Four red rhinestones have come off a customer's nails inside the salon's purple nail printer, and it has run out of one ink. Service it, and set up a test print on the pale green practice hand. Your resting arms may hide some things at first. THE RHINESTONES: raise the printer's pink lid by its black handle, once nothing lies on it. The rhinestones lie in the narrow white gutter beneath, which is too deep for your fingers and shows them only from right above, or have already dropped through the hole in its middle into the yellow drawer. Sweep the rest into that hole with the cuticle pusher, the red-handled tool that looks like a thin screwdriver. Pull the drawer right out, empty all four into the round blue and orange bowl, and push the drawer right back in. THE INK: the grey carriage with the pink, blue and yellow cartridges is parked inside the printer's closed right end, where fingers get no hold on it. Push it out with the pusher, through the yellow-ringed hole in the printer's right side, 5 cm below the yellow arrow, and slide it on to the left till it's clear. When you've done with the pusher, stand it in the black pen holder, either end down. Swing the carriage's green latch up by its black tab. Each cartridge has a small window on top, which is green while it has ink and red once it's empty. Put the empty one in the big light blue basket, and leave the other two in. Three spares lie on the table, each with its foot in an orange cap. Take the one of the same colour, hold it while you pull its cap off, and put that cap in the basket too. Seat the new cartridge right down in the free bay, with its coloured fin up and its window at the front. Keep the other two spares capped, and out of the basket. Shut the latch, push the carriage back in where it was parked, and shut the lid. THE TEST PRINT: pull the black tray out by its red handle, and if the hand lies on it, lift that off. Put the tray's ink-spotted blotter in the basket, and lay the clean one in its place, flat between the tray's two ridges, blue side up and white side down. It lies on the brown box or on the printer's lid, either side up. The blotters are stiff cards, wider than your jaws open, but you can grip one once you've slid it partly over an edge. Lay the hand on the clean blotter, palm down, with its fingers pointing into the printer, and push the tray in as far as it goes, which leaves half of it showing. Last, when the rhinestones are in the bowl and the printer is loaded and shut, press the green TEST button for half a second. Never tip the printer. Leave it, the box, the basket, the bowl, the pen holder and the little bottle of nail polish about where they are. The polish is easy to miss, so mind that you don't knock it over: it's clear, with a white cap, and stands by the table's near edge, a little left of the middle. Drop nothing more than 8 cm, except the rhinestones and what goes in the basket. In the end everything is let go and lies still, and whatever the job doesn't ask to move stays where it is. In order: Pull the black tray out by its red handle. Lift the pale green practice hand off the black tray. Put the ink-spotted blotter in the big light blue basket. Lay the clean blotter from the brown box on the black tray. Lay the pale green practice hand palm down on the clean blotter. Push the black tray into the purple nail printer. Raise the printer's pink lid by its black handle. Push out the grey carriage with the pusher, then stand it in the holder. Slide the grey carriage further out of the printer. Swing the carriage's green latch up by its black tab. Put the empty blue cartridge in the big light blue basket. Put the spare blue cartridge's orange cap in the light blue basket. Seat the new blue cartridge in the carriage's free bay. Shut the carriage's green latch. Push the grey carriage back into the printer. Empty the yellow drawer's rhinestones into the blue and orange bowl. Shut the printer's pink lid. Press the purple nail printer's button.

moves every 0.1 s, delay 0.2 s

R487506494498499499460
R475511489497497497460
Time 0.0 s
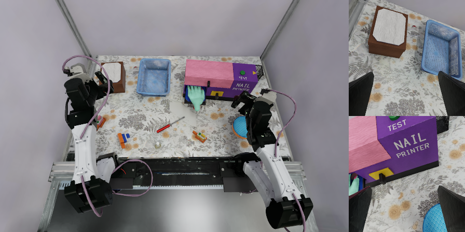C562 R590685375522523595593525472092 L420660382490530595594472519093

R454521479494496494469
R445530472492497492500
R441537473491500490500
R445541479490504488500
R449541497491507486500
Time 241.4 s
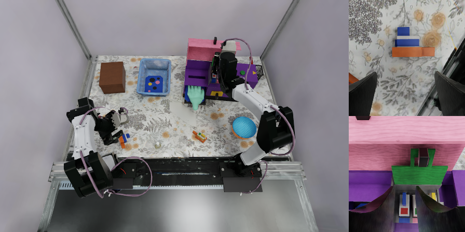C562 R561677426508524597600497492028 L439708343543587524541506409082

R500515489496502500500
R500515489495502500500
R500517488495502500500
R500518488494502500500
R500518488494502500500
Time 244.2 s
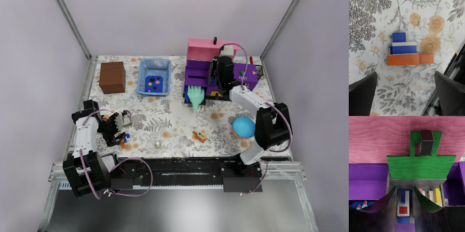C562 R562684426510526596599496491020 L441714342544587522539504408082

R497517495497501500500 L501512505
R497519495496501500500 L502512503
R498520495496501500500 L501511503
R498520495496501500500 L501511502
R499520496496501499500 L501511502
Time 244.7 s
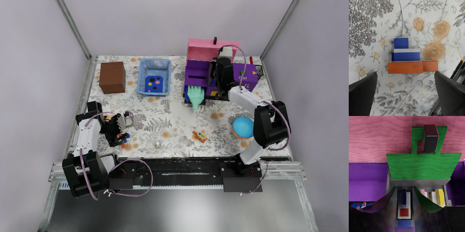C562 R561686427510526596600497491020 L443718344543587524539506408082

R499519496496501499500 L501512502
R500517497496501499500 L501512502
R500515495496501499500 L500509502
R500514494496501500500 L499506502
R499515493495500499500 L499504502
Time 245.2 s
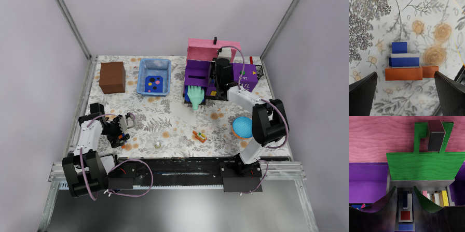C562 R561688429510525596599497490020 L444721344544587524539506408082

R499515493495500499500 L499504501
R499515493495500499500 L499504500
R498515493495500499500 L498504500
R498515493495500499500 L498504500
R498515493495500499500 L498503500
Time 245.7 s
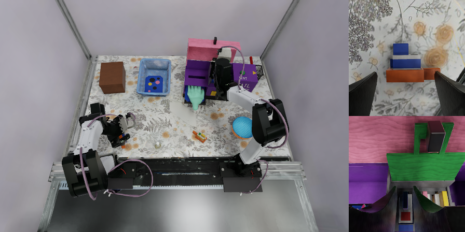C562 R561688429510525596599497490020 L444722344543587525540506408082

R499514493495500499500 L498503500
R499515493495500499500 L498503500
R500514493495501499500 L498502500
R500514493495501499500 L498502500
R500515493495501499500 L499502500
R500514494495501499500 L499502499
R500514494495501499500 L498503499
R500514493495501499500 L498503500
R500514493495500499500 L498503499
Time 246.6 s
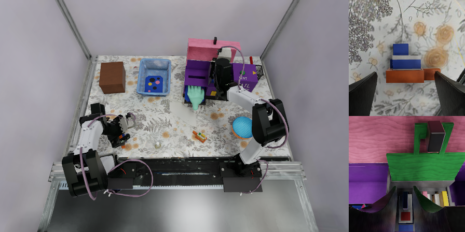C562 R561688429510525596599497490020 L444722344543587525540506409082

R500514493495500499500 L498502500
R500514494495500499500 L498502500
R500514493495500499500 L498502500
R500514493495500499500 L498502500
R500514493495500499500 L498502500
R500514493495500499500 L498502500
R500514493495500499500 L499502500
R500514494495500499500
R500514494495500499500
R500513494495500499500
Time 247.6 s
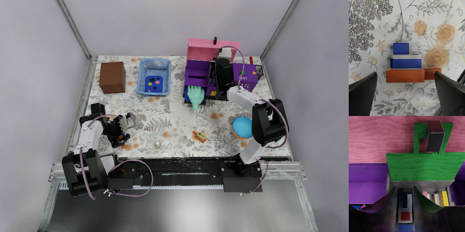C562 R561688429510525596599497490020 L443722344543587525540506409082

R499513494495500499500
R499513494495500499500
R499513494495500499500
R499513494495499499500
R499513494495499499500
R499513494495499499500
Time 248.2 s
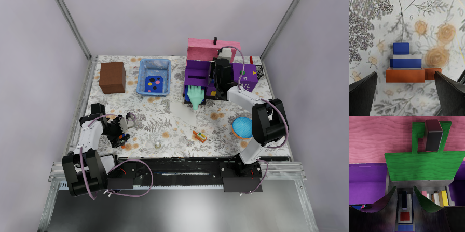C562 R561688429511525596599498489019 L443722344542587525541506409082

R499513494495499499500
R499513494495499499500
R499513494495499499500
R499513494495499498500
R499512494496499498500
R499512495496499498500
R498511495496499498500
R498511495495499498500
R498511495495499498500
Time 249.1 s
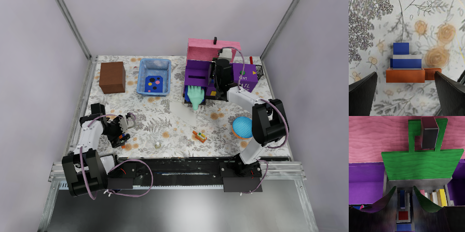C562 R562689428512525596599498488019 L443722344542587525541506409082

R498511495495499498500
R498511495495499498500
R498511495495499498500
R498511495496498498500
R497510496496498499500
R497509496496498499500
R497509496496498499500
R497509497497498499500
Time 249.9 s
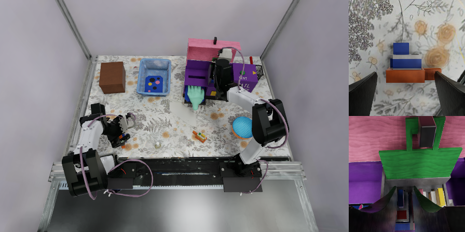C562 R562689428513525596599498487019 L443722344542587525541506409082

R497508497497498499500
R497508497497498499500
R497509496496498499500
R497509496496498499500
R497509497496498499500
R497508497497498499500
R497508497497498499500
R497508497497498499481 L500500500499501500460
R497508497497498499481 L500500500499501500460
R497506498498498499490 L500500500500501500460
R500505498498500499494 L500499500500501500460
R500505498498500499494 L500499500500501500460
R500505498498500499494 L500499500500500500460
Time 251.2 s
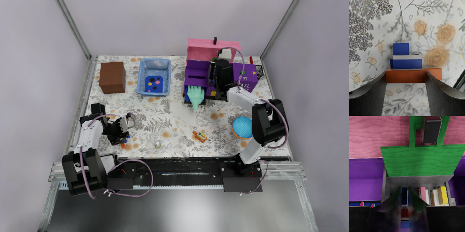C562 R561690428511527596599498489007 L443723344543587524541506409054

R498497499499500498494 L500491500
R497489500501500498494 L500483500
R496481501502500498494 L500474501
R494472502504500498494 L500467502
R494463501505499498494 L500463503
R494454500506500499494 L500463501
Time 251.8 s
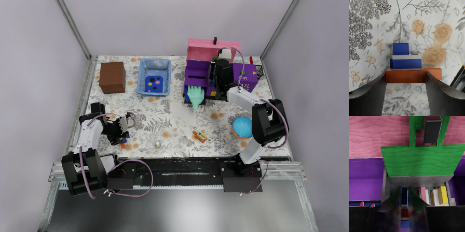C562 R561690427511528595599497489007 L443720344543587523541504409054

R495445498507500499494 L500467498
R495436497508500500494 L501469497
R492433485510496501494 L501477496
R489431473511492502494 L501484497
R483436457512486503494 L500489498
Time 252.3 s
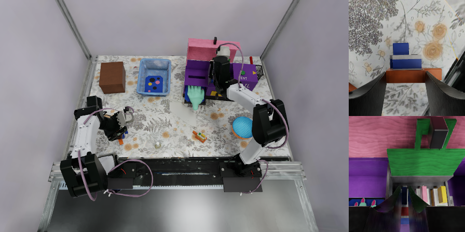C562 R560687426511532594599494490007 L443710345543587524540505409054

R478447447511482503494 L500491499
R463460454510478503494 L500490501
R447466464509476503494 L499490502
R424473484508474504494 L499490502
R413479496506474504494 L499490502
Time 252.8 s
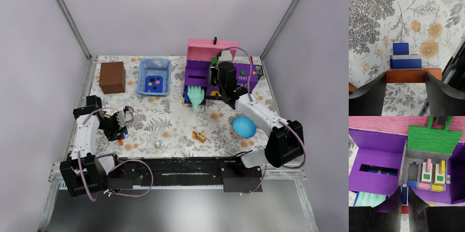C562 R554679408495533594599493508007 L443709344543588522540503409054

R412482510505478506494 L499490503
R411478521505480509494 L499490503
R413472533505485515494 L499490503
R415470540503489521494 L499490503
R421473552499495527494 L499490503
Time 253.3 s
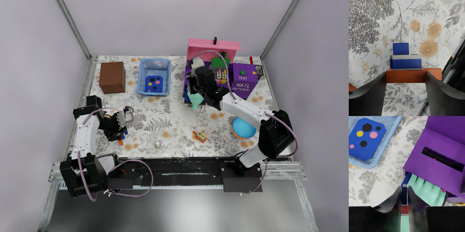C562 R522689402467544583591493540007 L444709344543588522540503409054

R427476558495499531494 L500491503
R433479564492503535494 L500494502
R438480568489506537494 L500498500
R444481568489508537494
R450481568489509536494
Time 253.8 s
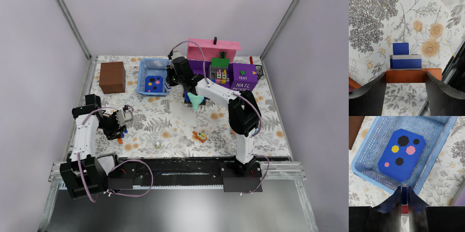C562 R493699416453551572588519544007 L443707345543587524540505409054

R464488552494507529494
R475493537499505523494
R487490522504503517494
R490480521509502514494
R491467522512502514494
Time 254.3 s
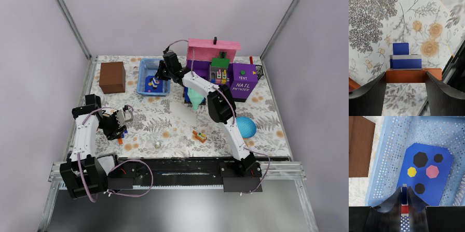C562 R478713430448556565584547528007 L443707345543587524540505409054

R492461525514502513494
R492459524514502512494
R493460524514502511494
R494461524514502511494
R494461524514502511494
